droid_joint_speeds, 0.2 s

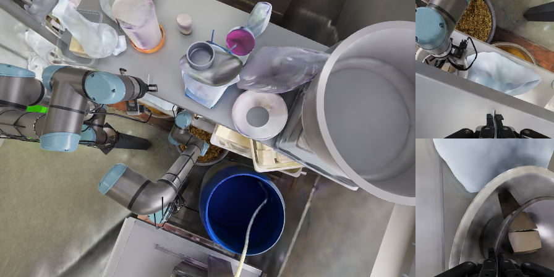R joints 103 -67 116 -167 -87 83, 582 -15 81, 44 16 -88, 82 33 47, 4. L joints 36 -94 71 -64 -68 -98, 434 100 498, 27 26 -93, -68 73 0, 5. Camera 413 -270 1187, 6 6 -100, 70 -72 0

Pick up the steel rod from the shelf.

[0.00, 0.03, -0.03, 0.05, 0.00, -0.01, 1.00, 0.00, 0.00, 0.00, 0.00, 0.00, 0.00, 1.00]
